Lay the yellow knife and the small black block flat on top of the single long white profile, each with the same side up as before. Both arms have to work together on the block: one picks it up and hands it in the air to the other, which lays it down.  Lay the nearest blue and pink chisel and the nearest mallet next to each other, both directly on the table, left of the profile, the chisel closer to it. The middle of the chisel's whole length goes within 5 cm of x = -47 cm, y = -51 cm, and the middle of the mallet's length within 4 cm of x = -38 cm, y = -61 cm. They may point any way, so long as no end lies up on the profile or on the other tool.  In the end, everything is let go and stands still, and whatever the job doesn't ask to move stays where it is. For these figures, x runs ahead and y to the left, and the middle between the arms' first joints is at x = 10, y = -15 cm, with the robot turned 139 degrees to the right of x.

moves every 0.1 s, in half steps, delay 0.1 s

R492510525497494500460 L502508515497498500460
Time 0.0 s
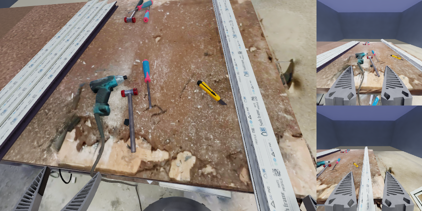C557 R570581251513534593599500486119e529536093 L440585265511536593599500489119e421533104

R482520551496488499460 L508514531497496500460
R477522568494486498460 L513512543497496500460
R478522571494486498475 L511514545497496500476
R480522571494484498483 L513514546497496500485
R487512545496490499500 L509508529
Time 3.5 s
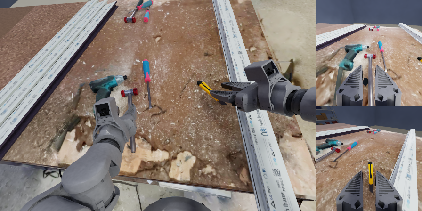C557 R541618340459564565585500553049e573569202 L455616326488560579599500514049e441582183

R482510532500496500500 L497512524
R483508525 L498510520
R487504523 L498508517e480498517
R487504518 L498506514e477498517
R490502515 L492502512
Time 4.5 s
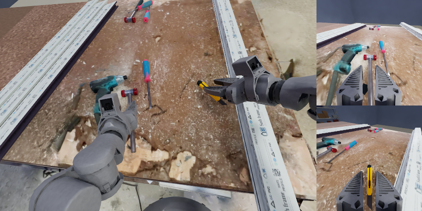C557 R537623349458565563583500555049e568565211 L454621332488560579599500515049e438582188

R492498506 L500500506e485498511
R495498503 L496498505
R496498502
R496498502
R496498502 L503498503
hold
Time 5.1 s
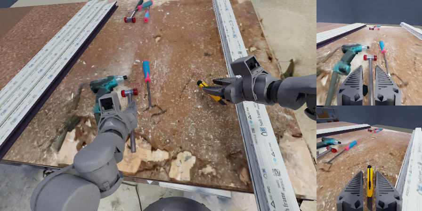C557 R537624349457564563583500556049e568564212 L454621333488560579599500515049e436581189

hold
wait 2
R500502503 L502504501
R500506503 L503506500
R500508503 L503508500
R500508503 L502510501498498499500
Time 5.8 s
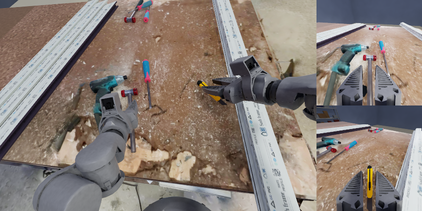C557 R536624350457564564583500556049e567564212 L454621333488560579599500514049e436581189

R500508503 L502512501
R500508503499498502500 L502508501
R500508503 L500508500e489500504
R502506504 L502510501e488498505
R499508502 L499510502
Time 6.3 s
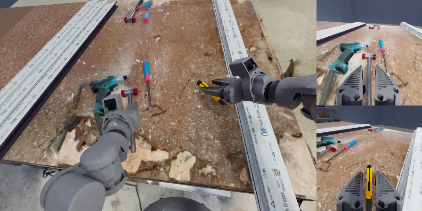C557 R536626351456564563582500557049e567563213 L455624333488560579599499515049e436581190

R499508502 L500508503
R499508502 L502508501
R500508503 L502508501
R499510502 L500508503
R499508502 L499510502
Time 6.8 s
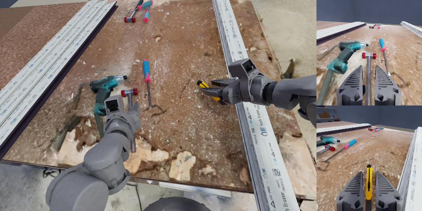C557 R536628351456564563582500557049e566563214 L455626334488560579599500516049e435581190

R500508500 L499508502
R501506498 L500508500
R501508498 L500508500
R501510498 L500508500
R501510498 L498506499
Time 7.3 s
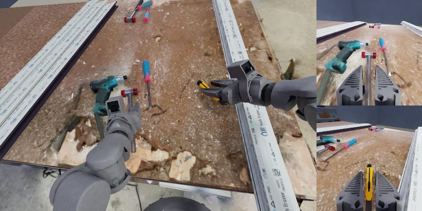C557 R536629351456564563582500557049e566563214 L455628334488560579599499515049e435581190

R501510498 L498506499
R501510498 L498508499
R502508501 L500510497
R502508501 L500510497
R502506501 L498510499
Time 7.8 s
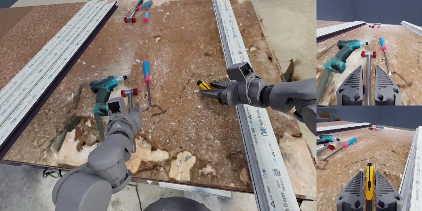C557 R536631351456564563582501557049e565563214 L455629334488560579599499515049e435581190

R503508500 L498508499
R503508500 L498508499
R503506500 L498506499
R500500500 L500500500
hold
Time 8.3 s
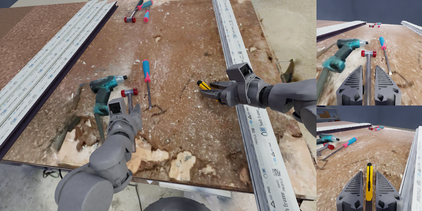C557 R535632352456564563582500557049e565563214 L455630334488560579599499515049e434581190

hold
R503504500
R503504500
R503504497
R504506495500500500460 L500500500500500500460
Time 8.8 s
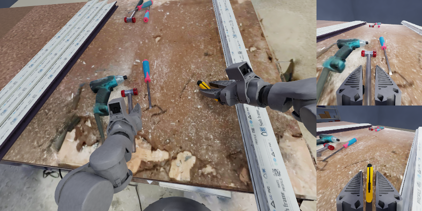C557 R535631352456564563582500557049e565563215 L455630334488560579599499515049e434581190

R503504497500500500460 L500500500500500500460
R501502498500500500470 L500500500500500500470
R500500500500500500479 L501502498501500498481
R500500500500500500479 L503502500501500498481
R500500500500500500479 L502500501500500500481
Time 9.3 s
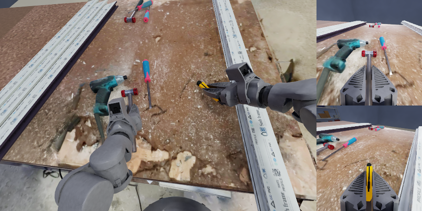C557 R535632352456564563582500557021e565563214 L455630334488560579599500516020e435581190

hold
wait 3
R506474500 L503476500
R513448498 L506452500
R527436497500506500490 L532446509501504498490
R537436495500512503490 L554452518503506497490
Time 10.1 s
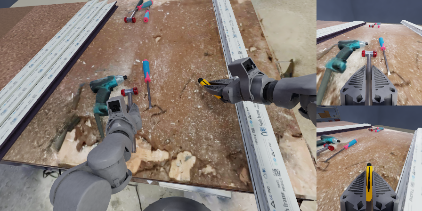C557 R537625352457564563582499557021e567563214 L457626334488561578599500515020e436581191

R532448494499512502490 L555462516501506498490
R534472492499518502490 L556474518503506500490
R537486495499524502490 L565486520503508500490
R531500490499524502490 L565490520503508500490
R528498490499524502490 L562486523503508500490
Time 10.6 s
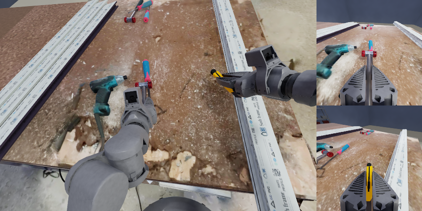C557 R547616351468564570590499543021e568566210 L473622337495561579600499507020e441580197

R531500490497524503490 L567488521503508500490e508490536
R529498491499524504490 L564486522503506500490e508488536
R531498490500524503490 L560488523503506500490
R529500488499526502490 L561486525503506500490
R532500491499526502490 L569486521501508498490
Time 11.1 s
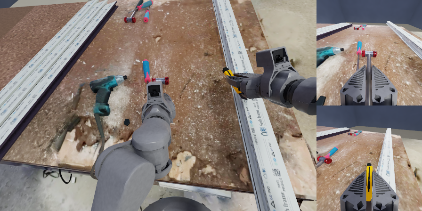C557 R557614350484563576598499522021e562570206 L490621340500561579600500500020e444577204

R531498492499524502490 L567488521501508498490
R532498491499524502490 L565492523503506500490
R528498493499522502490 L561492522503506500490e509482538
R515500495499514502490 L538490517e496486531
R512512495500508503490 L512504516
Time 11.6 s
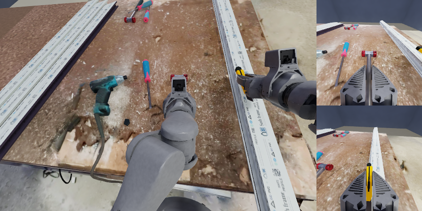C557 R565614349499564577600499501021e553571205 L508622343506562579600499493020e449574212

R518522495499508502490 L507518514
R520522499500508500490 L511520509503502500490
R516514503502506501490 L508512509
R516510503 L503508508
R513508503503504500490 L503506508
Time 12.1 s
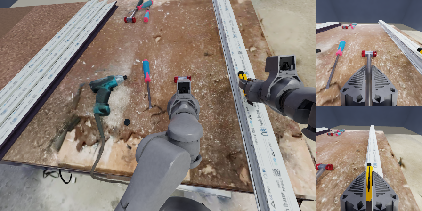C557 R568618347503565576600500496021e550572204 L511627344507561579600499492020e449573214

R511506502 L503502508e490494518
R510504501502504501490 L505500510e487492518
R510504504 L494500513
R509504505503504500490 L495500512
R510502504 L502502507
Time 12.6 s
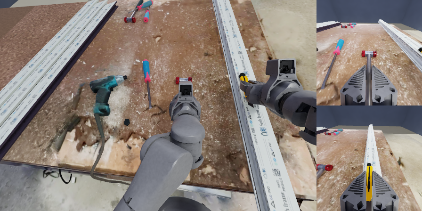C557 R570621347505565576600500494021e550572203 L512630345507561579600499492020e448572216

R507500504 L502500504
R507498504
R506496502
R506496502
R505496504
R505496504
R503496503
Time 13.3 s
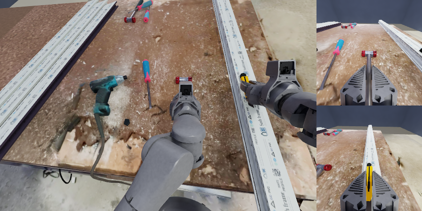C557 R571622347506564577600500493021e549572203 L512630346506560580600499492020e448571217

R503498503
hold
hold
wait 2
R500498500500500500514 L500498500500500500532
R500498500500500500511 L500498500500500500532
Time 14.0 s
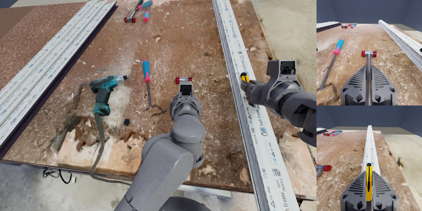C557 R571621347506564577600500492021e549572203 L512630346506560580600499492022e448571217

R500500500499500502510 L499500502500500500526
hold
hold
R497502497
R497502497
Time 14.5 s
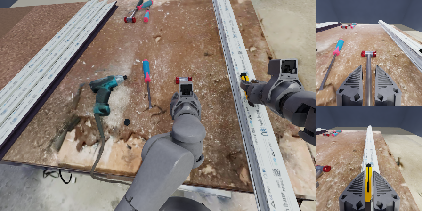C557 R572621348506563577600500492030e549572203 L512630346507560580600499492050e448571217

R496478489 L498490496
R496454480 L498478493
R498440463499504513500 L498468490
R500442449497508521500 L496464486
R496466444495510530500 L487458491
R494484447496510534500 L477456499496498499500
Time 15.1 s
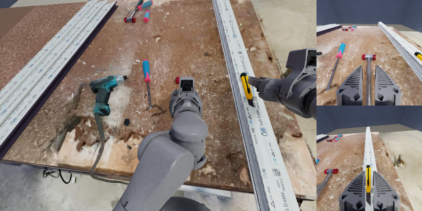C557 R573609340502565576599511488030e549572203 L512622344507560580600500492050e448572216

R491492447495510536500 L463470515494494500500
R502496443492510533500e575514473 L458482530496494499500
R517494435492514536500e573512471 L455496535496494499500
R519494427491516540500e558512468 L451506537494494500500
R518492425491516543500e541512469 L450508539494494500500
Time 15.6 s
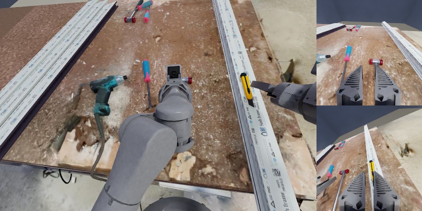C557 R570605330489565575591537481030e555574200 L502617350503563578600499497050e447570220

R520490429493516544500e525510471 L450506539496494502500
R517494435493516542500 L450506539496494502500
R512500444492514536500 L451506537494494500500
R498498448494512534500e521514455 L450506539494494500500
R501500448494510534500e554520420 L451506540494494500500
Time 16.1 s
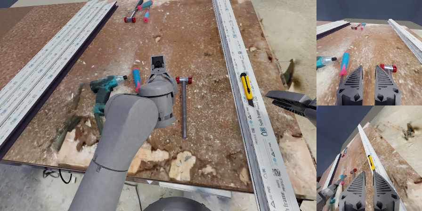C557 R572601315474562574569566469030e561576194 L490619359499566575600499502050e444565227

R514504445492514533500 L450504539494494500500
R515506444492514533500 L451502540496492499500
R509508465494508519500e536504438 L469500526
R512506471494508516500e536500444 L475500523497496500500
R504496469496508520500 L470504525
